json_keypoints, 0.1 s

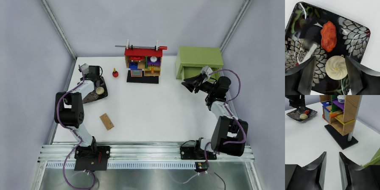R 345 -226 235, 54 84 0, 84 -54 -1, 26. L 434 355 82, 59 46 -67, 65 -76 5, 58. Camera -174 2 951, 51 1 -86, 1 -100 -1
{"right": {"points": [280.2, -327.6, 234.4, 325.5, -214.1, 234.7, 363.9, -238.6, 234.3]}, "left": {"points": [363.4, 300.0, 162.0, 459.0, 325.6, 83.7, 408.3, 384.7, 79.9]}}

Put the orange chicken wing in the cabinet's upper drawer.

{"right": {"points": [280.2, -327.5, 234.3, 325.6, -214.1, 234.6, 363.8, -238.5, 234.2]}, "left": {"points": [364.1, 304.0, 157.6, 458.6, 331.6, 78.7, 406.6, 389.9, 75.5]}}
